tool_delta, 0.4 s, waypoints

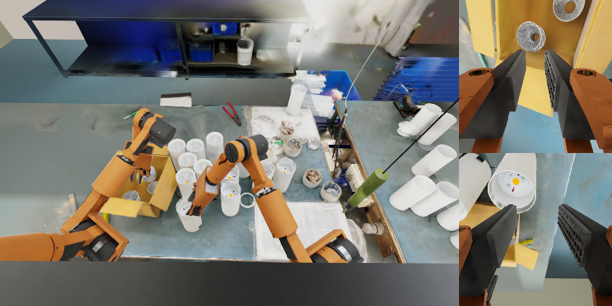R -127 679 306, -43 91 1, -1 1 -100, 40. L -343 696 423, -36 93 0, 93 36 -1, 18. Base. Camera 943, 0 79 61, 100 0 0

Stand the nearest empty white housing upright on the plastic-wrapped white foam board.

R504500551499500500502 L500500500500500500501 B500500500
